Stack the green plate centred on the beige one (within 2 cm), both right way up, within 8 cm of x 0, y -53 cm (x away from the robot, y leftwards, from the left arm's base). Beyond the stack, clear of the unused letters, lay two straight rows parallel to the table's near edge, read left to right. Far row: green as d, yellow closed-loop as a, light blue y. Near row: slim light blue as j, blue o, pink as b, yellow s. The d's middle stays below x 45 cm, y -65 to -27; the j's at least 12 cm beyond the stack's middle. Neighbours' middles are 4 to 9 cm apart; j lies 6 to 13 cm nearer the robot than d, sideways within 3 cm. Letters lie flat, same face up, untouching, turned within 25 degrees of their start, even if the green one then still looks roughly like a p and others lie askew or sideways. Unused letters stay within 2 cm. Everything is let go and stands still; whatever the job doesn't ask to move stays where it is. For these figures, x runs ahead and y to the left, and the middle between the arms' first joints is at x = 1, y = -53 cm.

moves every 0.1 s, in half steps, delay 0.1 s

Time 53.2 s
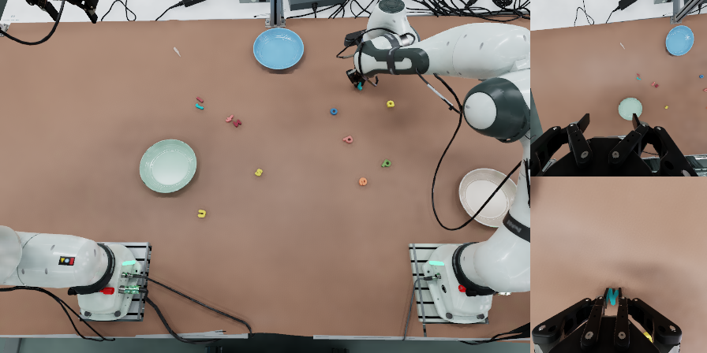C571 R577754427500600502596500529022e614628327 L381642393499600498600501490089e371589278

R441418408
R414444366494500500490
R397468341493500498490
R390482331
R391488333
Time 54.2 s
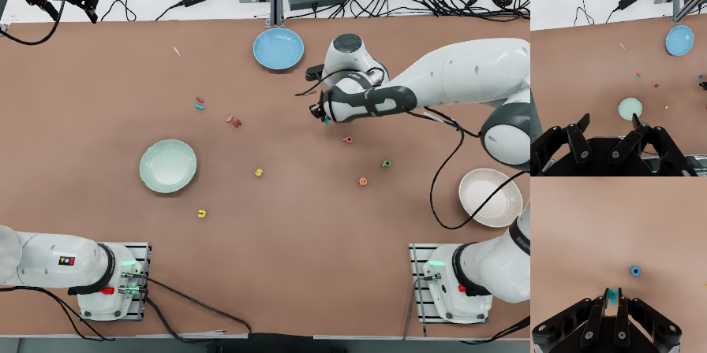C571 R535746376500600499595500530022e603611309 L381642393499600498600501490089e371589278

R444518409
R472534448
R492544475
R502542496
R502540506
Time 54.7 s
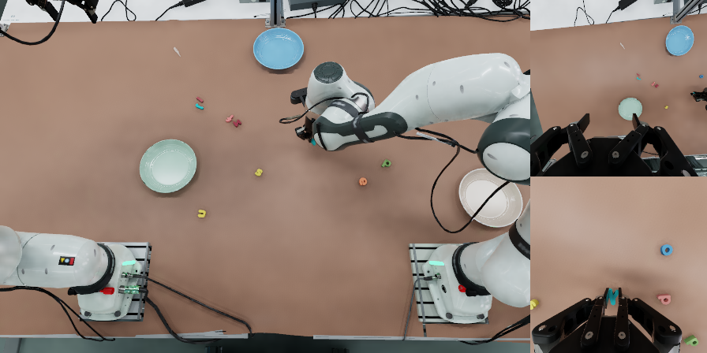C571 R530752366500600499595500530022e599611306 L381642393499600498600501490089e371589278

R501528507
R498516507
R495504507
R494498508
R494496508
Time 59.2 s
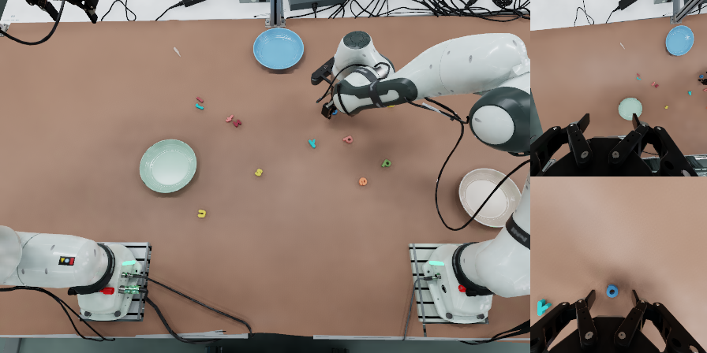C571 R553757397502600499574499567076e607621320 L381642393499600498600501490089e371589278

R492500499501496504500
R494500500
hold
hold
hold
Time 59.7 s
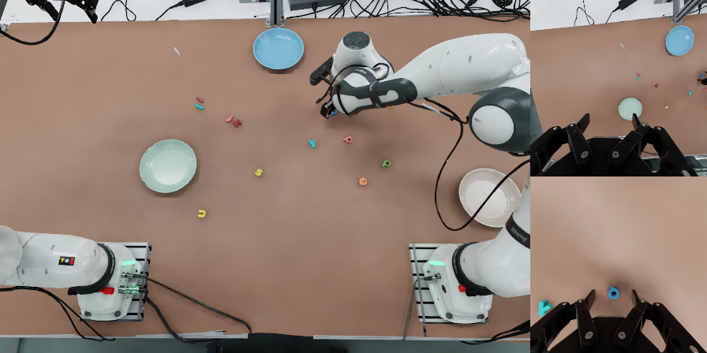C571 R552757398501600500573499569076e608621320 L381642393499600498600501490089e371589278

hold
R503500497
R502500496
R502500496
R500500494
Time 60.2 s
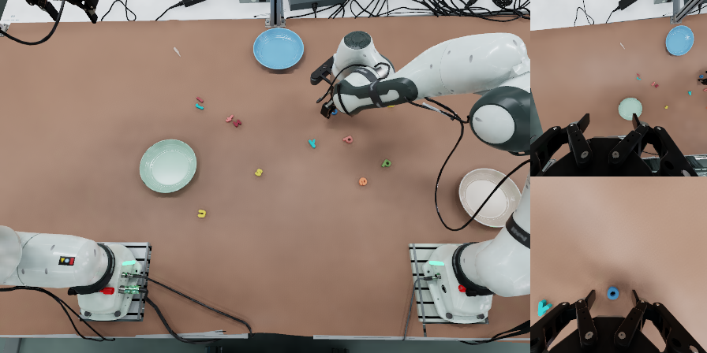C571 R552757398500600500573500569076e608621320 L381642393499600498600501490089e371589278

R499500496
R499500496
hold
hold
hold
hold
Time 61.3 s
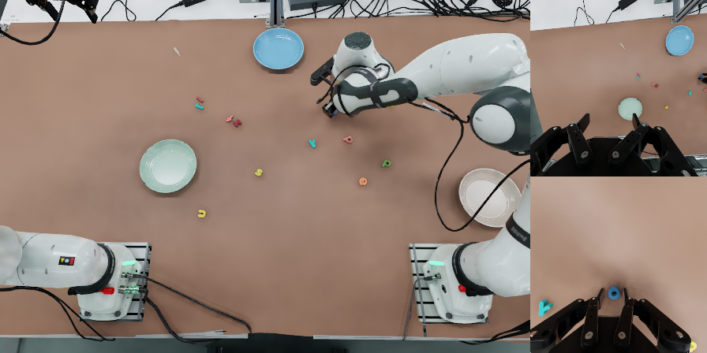C571 R552758397500600500573500568036e608621320 L381642393499600498600501490089e371589278

R499496498500500500464
R500498497500500500478
R500498497499500498478
R502488499500500500478
R502478499
R496446493
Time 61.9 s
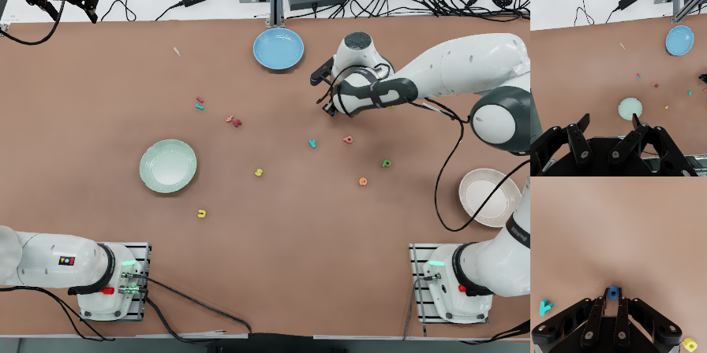C571 R551757397499600500573501568023e608619319 L381642393499600498600501490089e371589278

R491418484
R469418445
R451428408
R427456366498502494490
R409478339498506494490
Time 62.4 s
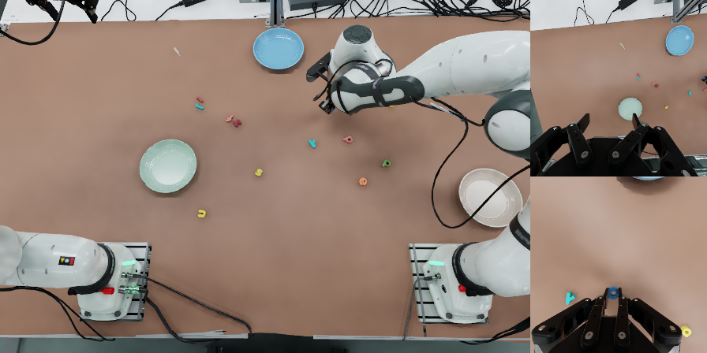C571 R543745389497600500572502570023e607613313 L381642393499600498600501490089e371589278

R397492325499508493490
R394496328500508494490
R398496338503508497490
R402496350505506496490
R424512384506506498490
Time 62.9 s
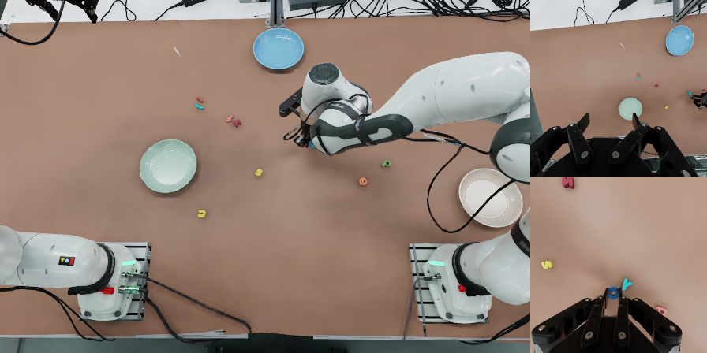C571 R519745351499600497574503568023e600608302 L381642393499600498600501490089e371589278

R441528417506506498490
R468542462506504498490
R486554493506504498490
R496556514506504498490
R498554523506504498490
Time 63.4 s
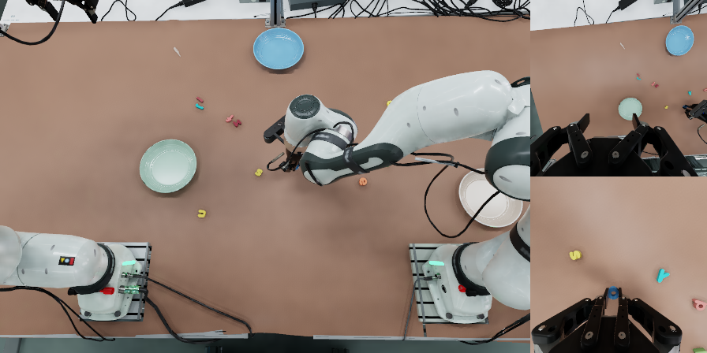C571 R514751341499600497574502567023e595609300 L381642393499600498600501490089e371589278

R494540521506504498490
R491528518506502498490
R489516517507502499490
R486510517507502499490
R487508519507502499490
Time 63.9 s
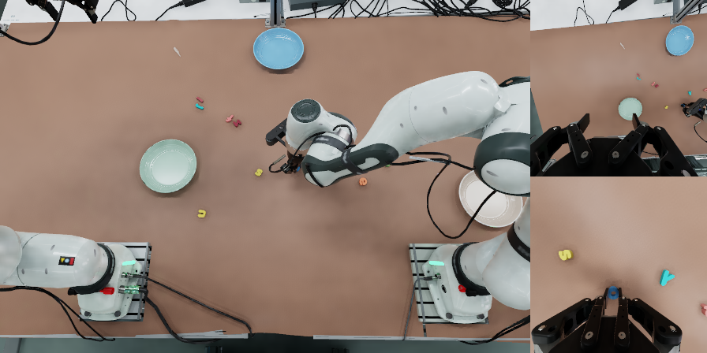C571 R515754341499600497574503567023e594611302 L381642393499600498600501490089e371589278

R490508516506502498490
R490508516506502498490
R490508516506502498490
R489508515506502498490
R489508512
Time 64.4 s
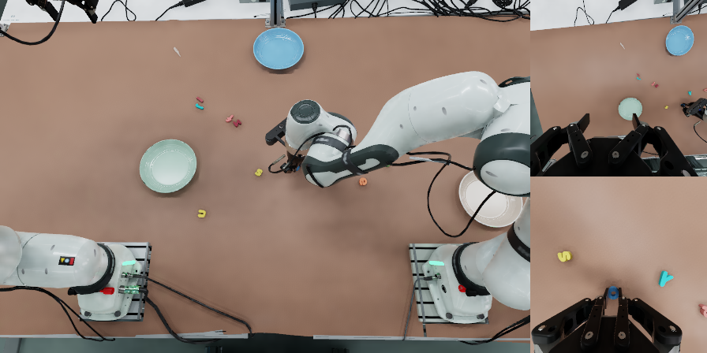C571 R514755342500600500575500566023e594611302 L381642393499600498600501490089e371589278

R491506508
R494504505
hold
hold
R503498500
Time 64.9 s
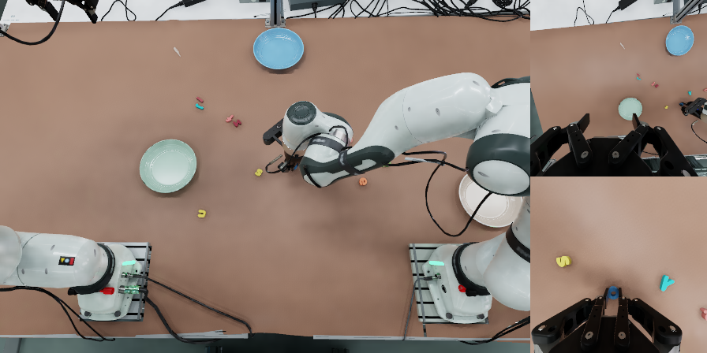C571 R513756343500600500575500566023e592612302 L381642393499600498600501490089e371589278

R504496499
R503498497
R503498497
R503498497
R503498497
R503498497
R503498497
R503500497
R503504497
R503504497500500500515
R503506497500500500515
R503506497500500500515
R503506497499500498510
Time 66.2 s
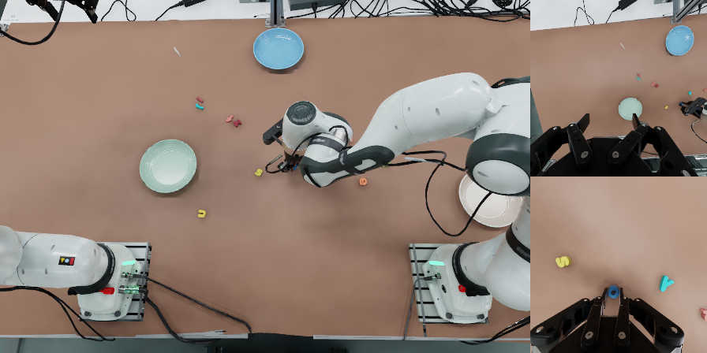C571 R513756343500600500575500566038e592612302 L381642393499600498600501490089e371589278

R503496497
R503486497
R510456497498502501500
R517424499
R553416497497508505485
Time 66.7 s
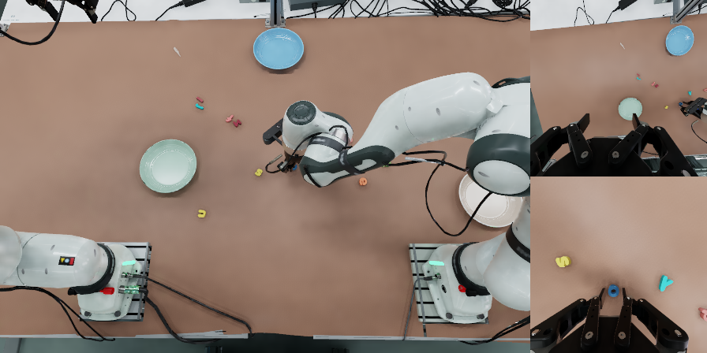C571 R513754344500600501575499566038e595610301 L381642393499600498600501490089e371589278

R589420494495512509485
R636442491493516514486
R666462489493520519500
R678474489495522522500
R683478488498522523500
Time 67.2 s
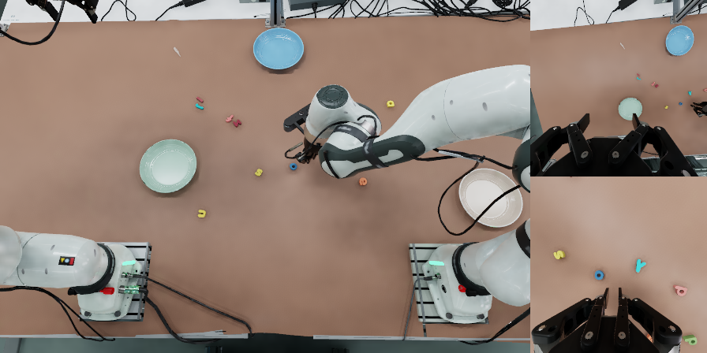C571 R532745345493600497582508556023e606601294 L381642393499600498600501490089e371589278

R682478483500522521500
R679474483500522521500
R676472483501522520500
R677472484503522519500
R679472483504524517500
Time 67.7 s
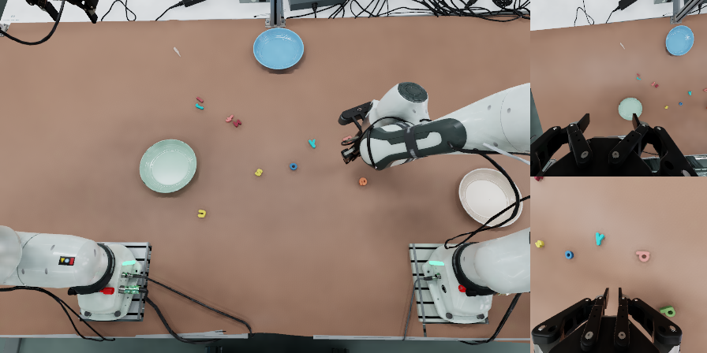C571 R564743343478597494588523542023e619592283 L381642393499600498600501490089e371589278

R679474480504524517500
R680474474501524517500
R677472469501524520500
R673470464501524520500
R672470460501524523500
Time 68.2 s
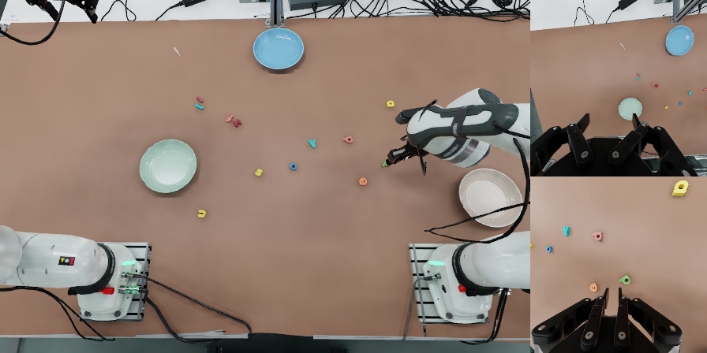C571 R598742340468595497591531527023e626589270 L381642393499600498600501490089e371589278

R671468455501524523500
R670470454502524524500
R672472450502522522500
R674472446502522522500
R675474444502522522500
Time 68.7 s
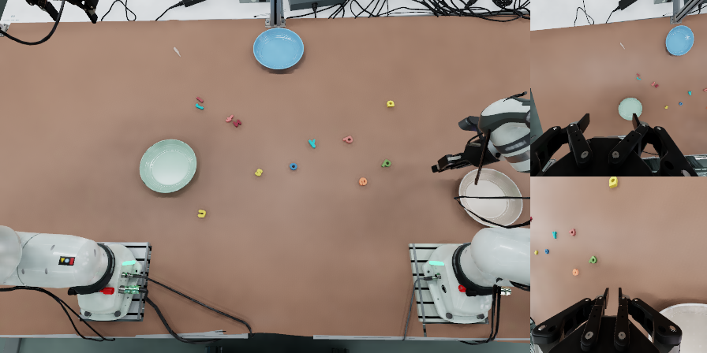C571 R636739329455589500589545509023e634588262 L381642393499600498600501490089e371589278

R675476444502524522500
R681476448502524522500
R686480448501522520500
R691488444500522521500
R697494442497520521500
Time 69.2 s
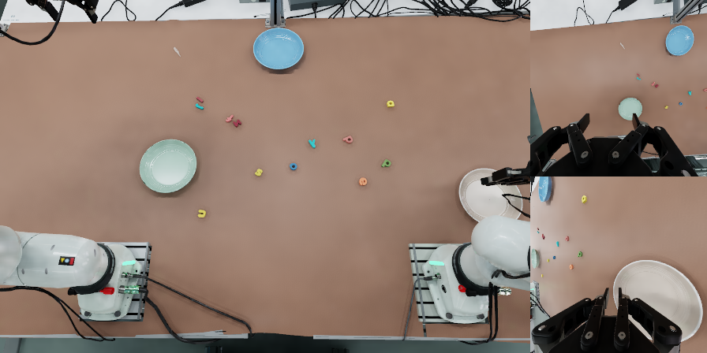C571 R665734319446584509584554496023e642589262 L381642393499600498600501490089e371589278

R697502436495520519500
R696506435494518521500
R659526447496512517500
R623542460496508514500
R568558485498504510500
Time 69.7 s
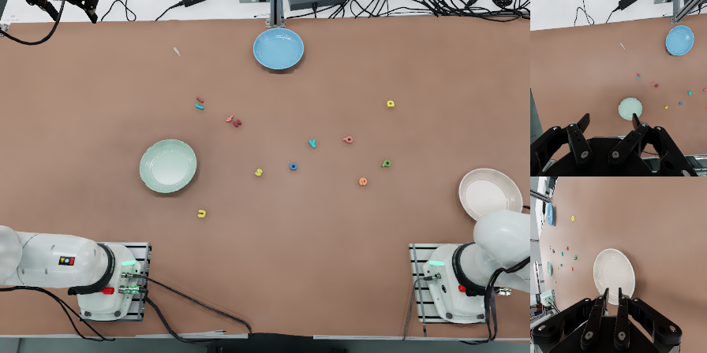C571 R696734305439578514576562482023e656593275 L381642393499600498600501490089e371589278

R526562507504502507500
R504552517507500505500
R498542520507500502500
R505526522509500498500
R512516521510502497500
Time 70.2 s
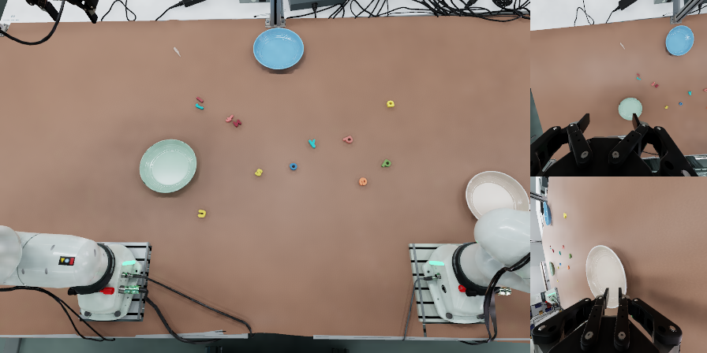C571 R697744304435575511573565480023e665599285 L381642393499600498600501490089e371589278

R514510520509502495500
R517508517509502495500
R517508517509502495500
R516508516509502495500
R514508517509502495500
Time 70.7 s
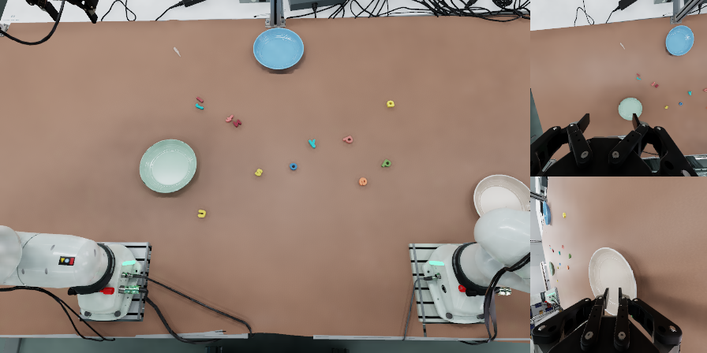C571 R697744305436576512573565481023e665599285 L381642393499600498600501490089e371589278

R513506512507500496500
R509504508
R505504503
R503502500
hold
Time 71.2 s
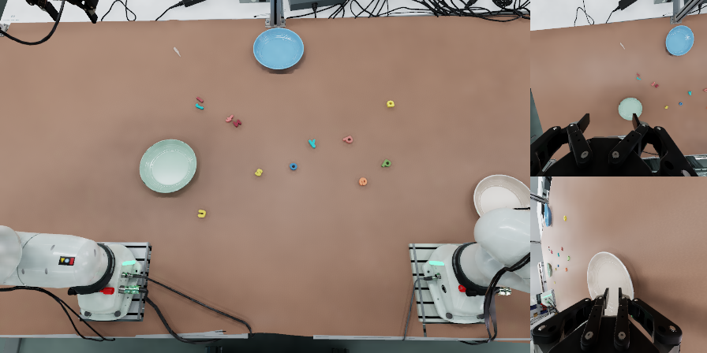C571 R699745307437576514574565483023e666600286 L381642393499600498600501490089e371589278

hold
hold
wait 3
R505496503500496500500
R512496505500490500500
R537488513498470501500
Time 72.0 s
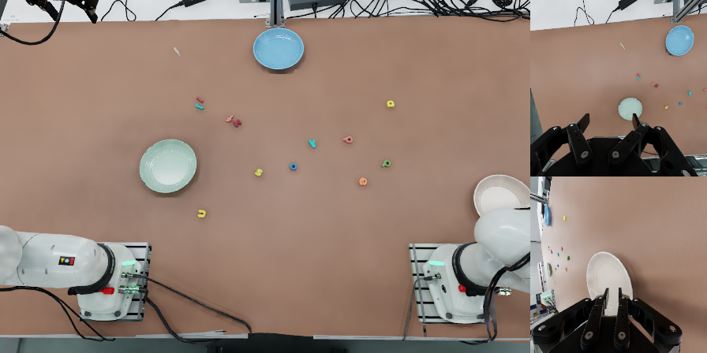C571 R700745307438577514575564485023e667601287 L381642393499600498600501490089e371589278

R558484516498452501500
R565486516495444504500
R564494514493444504500
R541508502493460504500
R519516492493474504500
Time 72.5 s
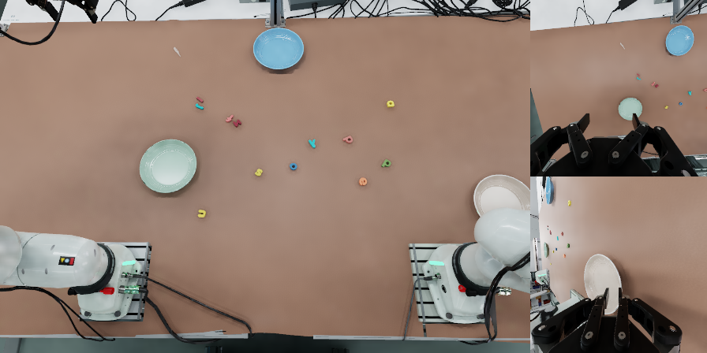C571 R710743313437577499577563506023e670604291 L381642393499600498600501490089e371589278

R504514483493486504500
R498506478493490504500
R497498481493492504500
R499494483494494502500
R498492486494494502500
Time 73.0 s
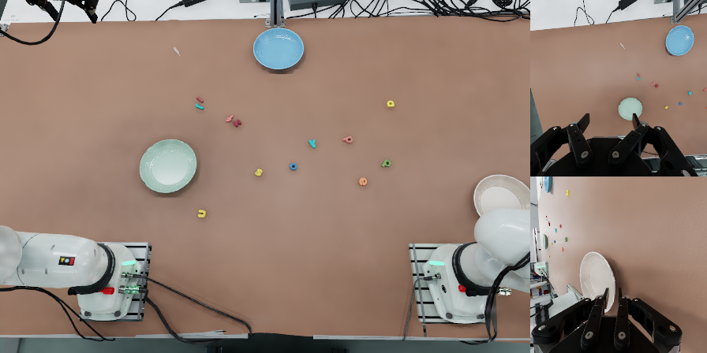C571 R710746312436577496576564509023e672607295 L381642393499600498600501490089e371589278

R498492486494494502500
R498492486494494502500
R498492486494494502500
R498492488494496502500
R498494491
R500498494
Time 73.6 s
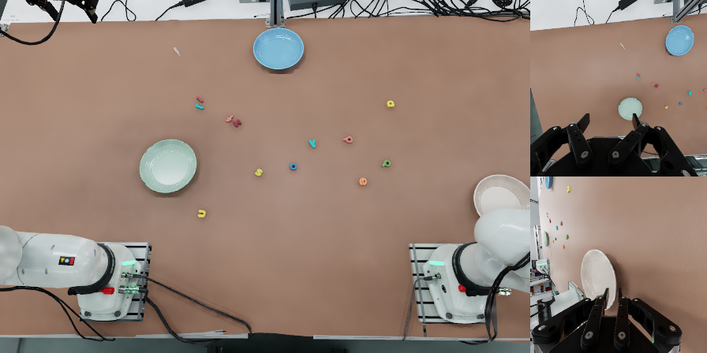C571 R710745311435576493575565510023e672607295 L381642393499600498600501490089e371589278

hold
hold
hold
hold
hold
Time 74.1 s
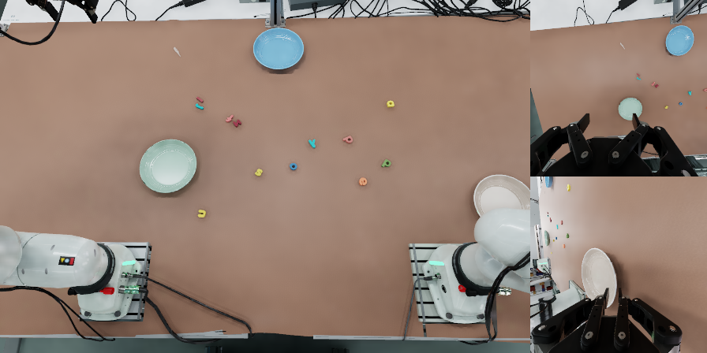C571 R710745310435576492575565509023e672608295 L381642393499600498600501490089e371589278

hold
hold
hold
hold
hold
R496504501 L500508497499500498460
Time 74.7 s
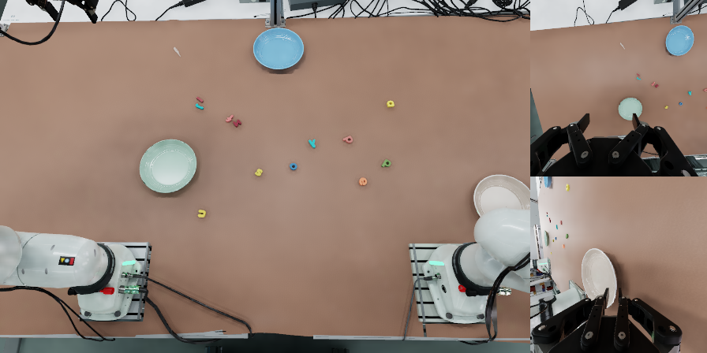C571 R710745311435576492575565508023e672608295 L381642393499600498600501490089e371589278

R492510499 L499514493500500497460
R479528500 L496552477498502488460
R467544499 L492588462497504481460
R460552499 L488628442496508470469
R459556503 L481652422496508464475
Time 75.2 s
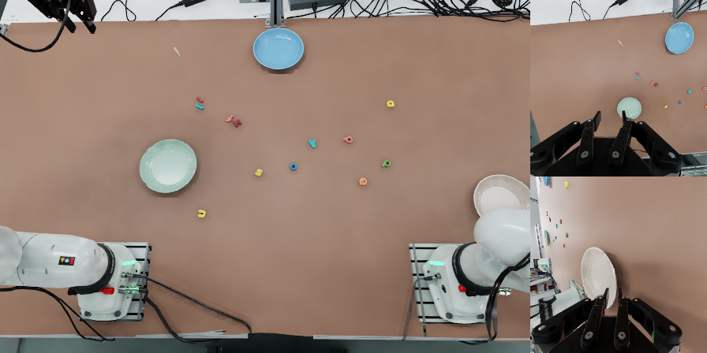C571 R708748309435575490575566508023e673609296 L381652392505600495599495488033e371589276

R467544507506502498500 L481662409498508460489
R474532509507502496500 L483664402499508459500
R485518510507504496500 L487662401499508459500
R489512512509504495500 L490660401501506460500
R490508513510504497500 L491658406499506462500
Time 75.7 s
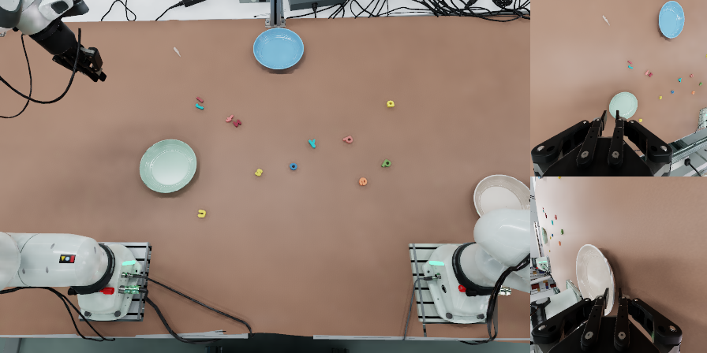C571 R705753309434575488574567507023e673610298 L377685377529595489594470484023e368588271

R490508513510504497500 L491658411499506462500
R489508512510504497477 L492656416499506462500
R488510510510504497477 L488660424499506462500
R488508507507502496478 L488664429498506463500
R491502505506500498493 L486666433496506464500
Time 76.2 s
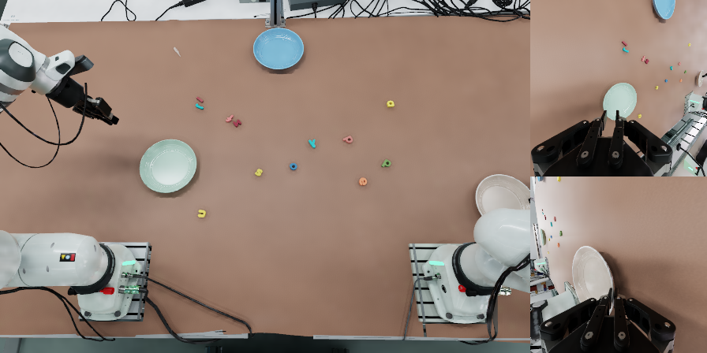C571 R704754309435575491575566508006e673610298 L375717359552584484581445480023e365590278

R491496505506500498494 L495656447496506470500
R491490505504500499494 L501644460498504476500
R491464505504500499494 L510616478500502484500
R491438505 L517590489501500492500
R474414503 L517560499
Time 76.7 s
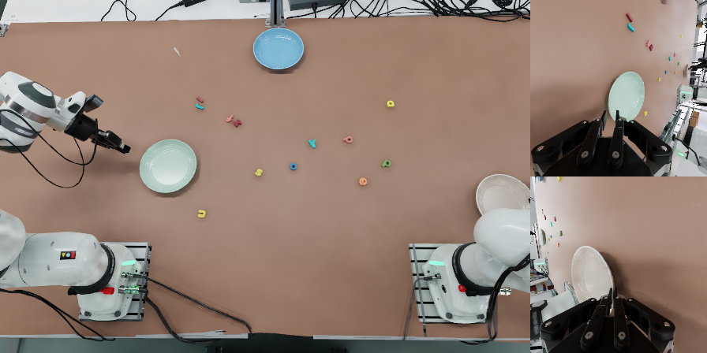C571 R705753310435576491575565508006e671608297 L375740351562576481573435480023e363595293

R455394499503496500494 L517538504
R401406491500486500494 L512520508
R356426487499478498494 L508512509
R310452485499472498494 L505506509
R287472483499468498494 L504506507
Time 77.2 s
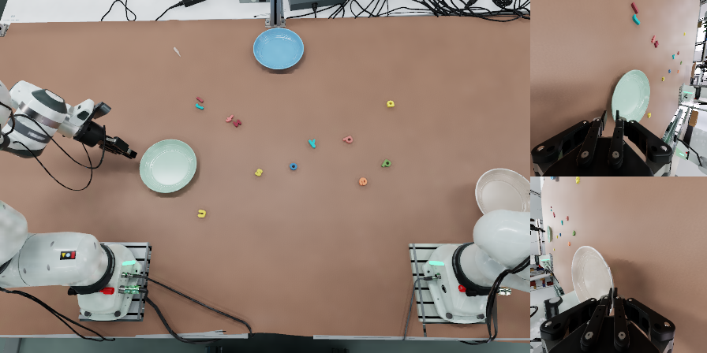C571 R690740311435575487573566515006e661599289 L376744351562576480573435480023e363597299

R279484479499466496494 L504506507
R284486475500464494494 L504506507
R292486473501464492494 L504506505
R298486474502466493494 L501504502
R302486476504468492494
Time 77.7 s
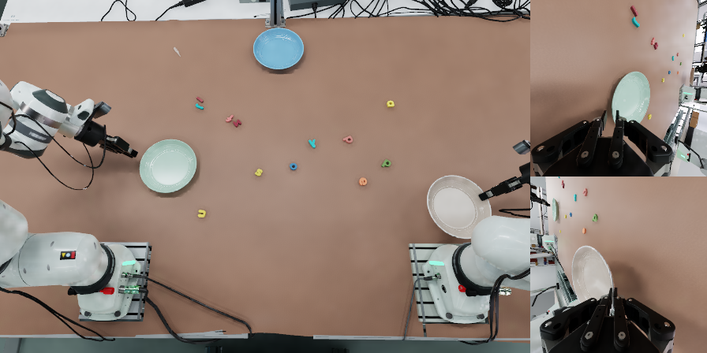C571 R649740309439574471567567531006e645591277 L377745352562576482573435479023e363597299

R302488478505470493494
R305488479506470495494
R306490477506468495494
R310492476505468496494
R312492475503468495494
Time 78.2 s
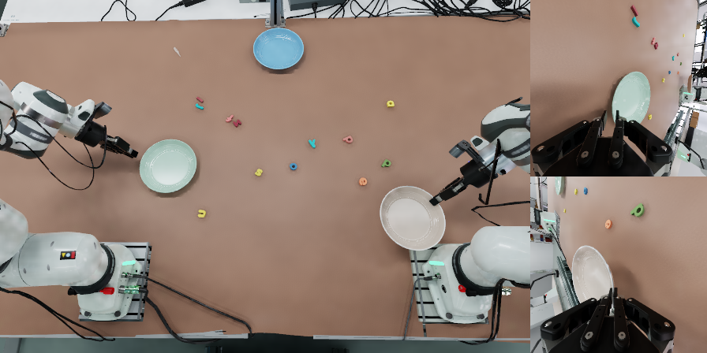C571 R610739305447574459559567545006e633588268 L377745352562576482573435479023e363597299

R315492475503468495494
R316494474505468496494
R316492477503468497494
R313494479503468500494
R309496480500468500494
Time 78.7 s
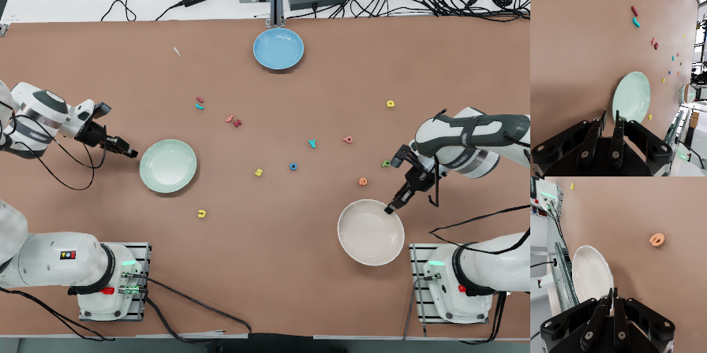C571 R576738298459577450548564559006e625589268 L377745352563576482573435479023e363597299

R305502479498468501494
R300506477496470501494
R296508475494470502494
R297508472494470502494
R298510471494468502494
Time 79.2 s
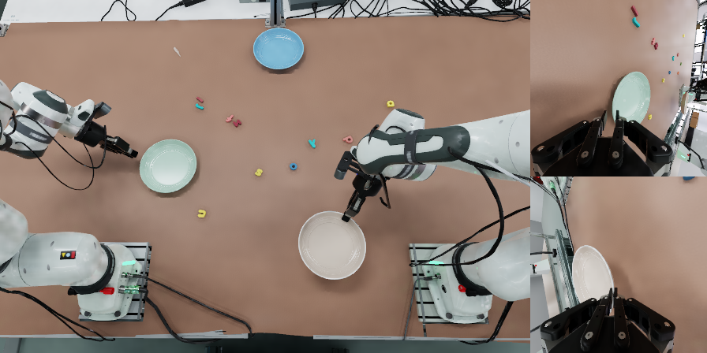C571 R539737290472577443533564570006e613593279 L377745352563576482573435479023e363597299

R304512472496468501494
R307512472496468501494
R337528477496474501494
R367544484496480501494
R412558495497488500494
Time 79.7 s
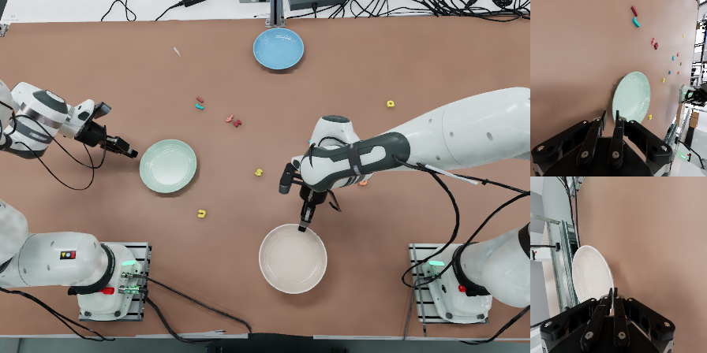C571 R510740284483577438520564574006e600602292 L377745352563576482573435479023e363597299

R449564504497494500494
R472556510
R483544511
R486526512
R485512510
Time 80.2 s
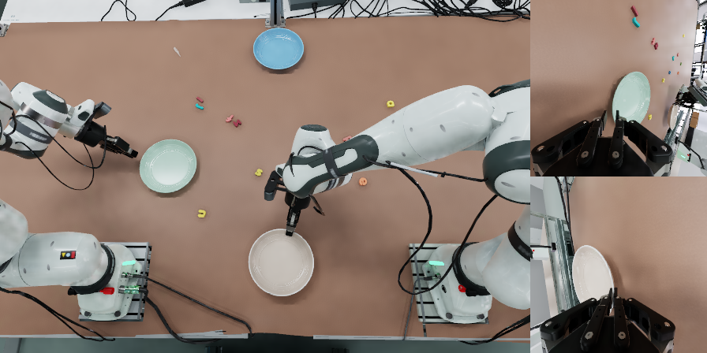C571 R507750283484576437520565573006e593610299 L377745352563576482573435479023e363597299

R485502510
R486500509
R488500507
R488500507
R490500506
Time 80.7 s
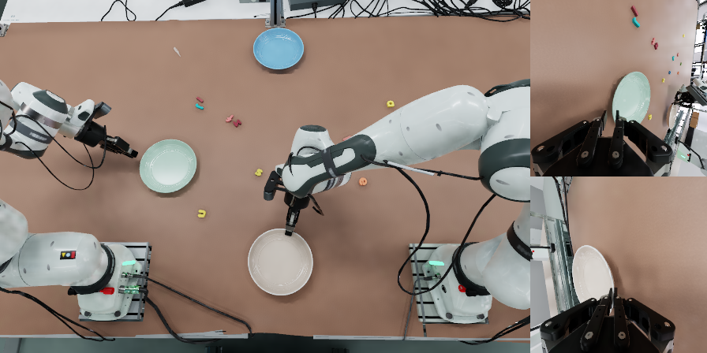C571 R506750284484576437520565573006e592611300 L377745352563576482573435479023e363597299

R488500505
R491502502
R496502501
hold
hold
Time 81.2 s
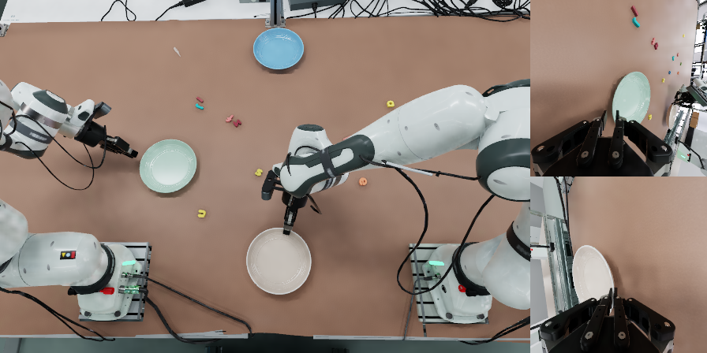C571 R505750284484576437518565574006e592611300 L377745352563576482573435479023e363597299

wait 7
R503498500 L506506498
R503500500 L509510498
R503508500 L520526493
R504514499 L531542490
R504516499 L535554489
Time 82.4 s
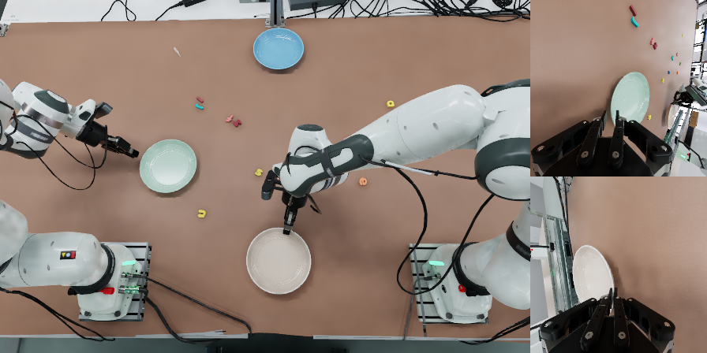C571 R505751285484576437519565574006e592612301 L379745352563575482572434479023e364598300

R503516497 L532562489
R502516499500500500515 L522556492
R502514499500500500515 L512546495
R499512498500500500515 L504536499
R497510500500500500506 L500528503
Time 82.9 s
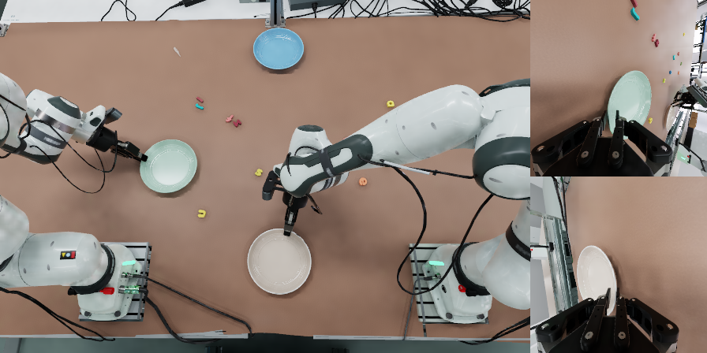C571 R506752284484576437519565573021e591612301 L384751350564575482572434479023e364599302

R500502506 L498524504
R500494513 L498522504
R506470532 L500524503500500503477
R510446546 L501524502500500503477
R518424553502500499500 L501520502500502503478
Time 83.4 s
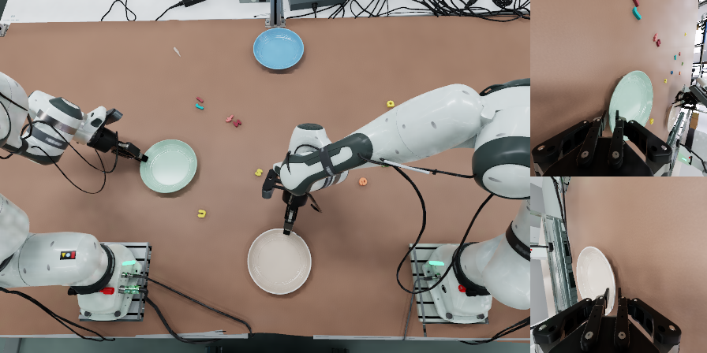C571 R505750287484576437519565574021e593611301 L384752350563576482573435479006e364599303

R525410555504500499500 L501512502498502501494
R550410573513500497540 L500504500498502501494
R573418587520500493540 L500496500498502501494
R601442614531500490540 L500466500
R623466631537500488540 L500436500
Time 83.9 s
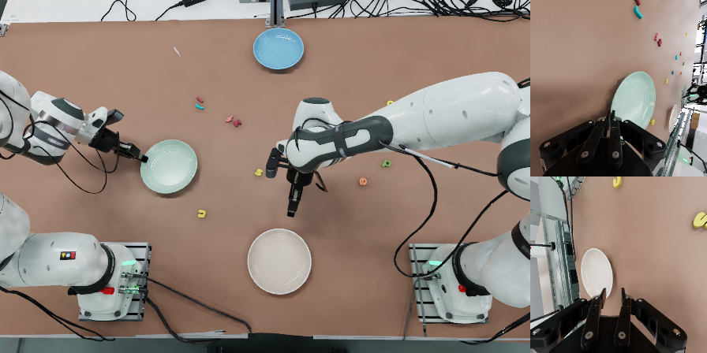C571 R511737304486581443517558579048e599605297 L384753350563576483573435479006e365599302

R635482640539500488527 L514404491498504501494
R638490640541500489515 L527378480498508501494
R634494644543500490500 L568388448498520501494
R628496643545500491500 L605410417500528503494
R625496643543498492500 L642442389498538504494
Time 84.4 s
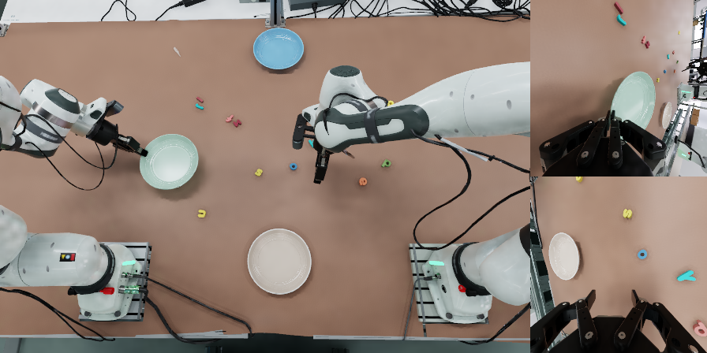C571 R535736334494594466520534592076e608599293 L392739349562576480571435473006e368594293

R624496641543498492500 L660466373498544507494
R623498640542498494500 L663480376499546508494
R619500638542498494500 L661486383502546509494
R597530609535498494500 L660486392502542506494
R577560582527498498500 L660486395504542505494
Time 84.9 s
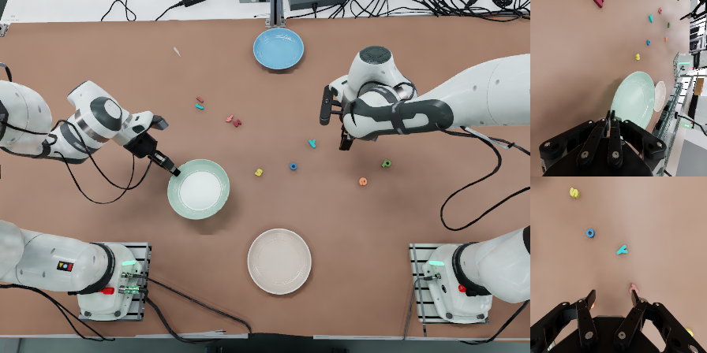C571 R558737365500600494519506598076e612599295 L428737325550576459558436450006e377591282

R545590541517498499500 L657486397504542505494
R520612515508500501500 L659486400504542505494
R504606502 L661486406504542505494
R496592498 L668490411503540503494
R496560501 L672496413501542504494
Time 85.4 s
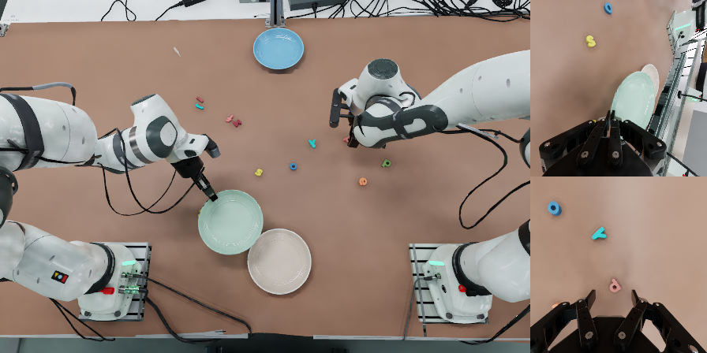C571 R563754368501600499518501598076e611603301 L459735304535579449542438433006e387592280

R495532504 L674502414501542504494
R494510508 L669508418500544506494
R495500509 L667512422500544506494
R495500507 L639528441500536506494
R497500505 L613542460500526506494
